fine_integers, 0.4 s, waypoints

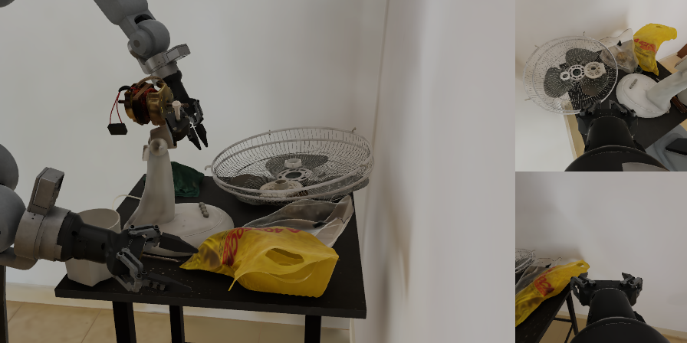R 536 -222 181, 95 13 -28, 14 -99 1, 102. L 396 416 142, 49 -24 -84, -44 -90 0, 25. Camera 724 -907 618, -13 92 -38, 99 14 0
53641,-22227,18124,-24494,-1808,-18337,10180,39643,41551,14160,28246,-6561,8321,2483

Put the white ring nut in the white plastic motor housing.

53641,-22227,18125,-24494,-1808,-18337,10180,53370,50339,12740,30435,-2587,5444,2422
